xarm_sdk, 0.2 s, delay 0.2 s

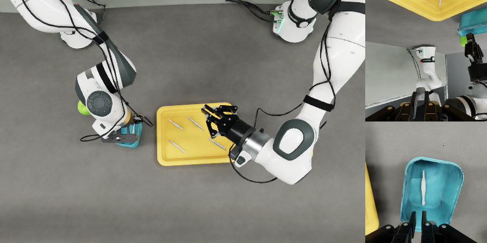R 487 -216 88, -19 0 -98, 4 -100 0, 13. L 506 82 257, -66 -73 -19, 74 -67 0, 16. Camera 838 36 1053, -34 -4 -94, 0 100 -4
right.set_servo_cartesian([487.0, -216.2, 87.8, -179.8, 11.2, 2.1])
right.set_gripper_position(126)
left.set_servo_cartesian([506.1, 82.0, 256.7, -178.6, 79.0, 49.5])
left.set_gripper_position(151)

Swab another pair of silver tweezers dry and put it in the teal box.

right.set_servo_cartesian([461.0, -104.7, 76.4, -178.1, 3.5, 38.0])
right.set_gripper_position(122)
left.set_servo_cartesian([506.1, 82.0, 256.7, -178.5, 79.1, 49.6])
left.set_gripper_position(0)
